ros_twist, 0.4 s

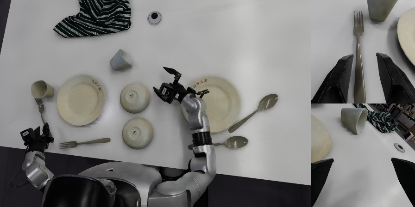R 359 -68 53, 61 73 -31, 78 -48 41, 78. L 175 380 49, 75 32 -58, 40 -92 1, 29. Camera 145 -202 850, 15 18 -97, 4 -98 -18

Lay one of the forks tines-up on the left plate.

right_twist: {linear: {x: 0.000, y: 0.000, z: 0.000}, angular: {x: 0.00, y: 0.00, z: 0.00}}
right_gripper: {position: 0.078}
left_twist: {linear: {x: 0.059, y: 0.059, z: -0.068}, angular: {x: -0.01, y: 0.00, z: 0.07}}
left_gripper: {position: 0.031}
